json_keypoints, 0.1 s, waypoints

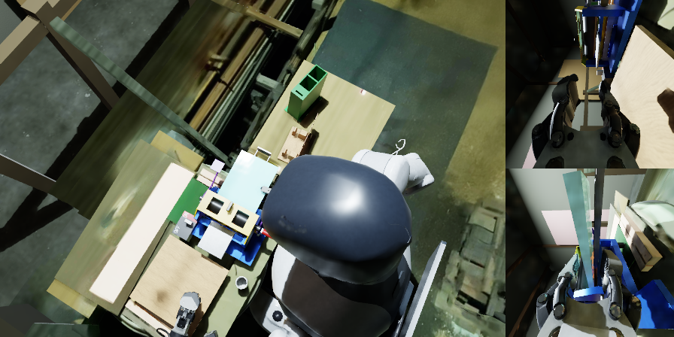R 267 -155 143, 100 5 1, 1 0 -100, 39. L 289 266 161, 18 -98 0, 0 0 -100, 34. Camera 150 125 1337, 15 -27 -95, -87 -50 0
{"right": {"points": [147.1, -160.7, 141.8, 266.8, -155.1, 172.1, 267.1, -155.0, 112.9]}, "left": {"points": [267.3, 384.4, 160.7, 288.6, 266.2, 134.0, 288.7, 266.5, 188.5]}}

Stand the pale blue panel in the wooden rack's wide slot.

{"right": {"points": [152.1, -161.2, 142.8, 271.9, -155.5, 153.0, 272.0, -155.6, 133.0]}, "left": {"points": [267.5, 384.2, 161.0, 288.5, 266.0, 133.6, 288.8, 266.2, 189.5]}}
